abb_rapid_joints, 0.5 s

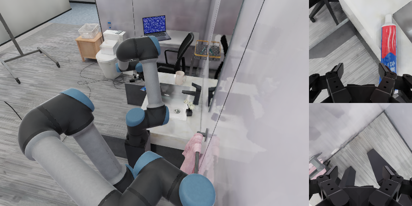R joints -203 -117 116 -89 -91 17, 324 -245 878, -1 0 -100, -64 -77 1, 85. L joints -241 -124 -102 -38 77 64, -141 900 592, 14 20 -97, 81 -59 -1, 68. Camera 269 -397 1557, -16 70 -69, 97 23 0
T_ROB_R: MoveAbsJ [-202.9,-117.3,116.4,-88.7,-90.5,16.7], vmax, fine, tool0;
T_ROB_R: g_MoveTo 85.0;
T_ROB_L: MoveAbsJ [-241.2,-123.6,-101.8,-38.3,77.1,64.2], vmax, fine, tool0;
T_ROB_L: g_MoveTo 68.0;

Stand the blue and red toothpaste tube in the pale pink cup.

T_ROB_L: MoveAbsJ [-242.9,-114.4,-112.4,-38.4,81.0,62.6], vmax, fine, tool0;
T_ROB_L: g_MoveTo 67.8;
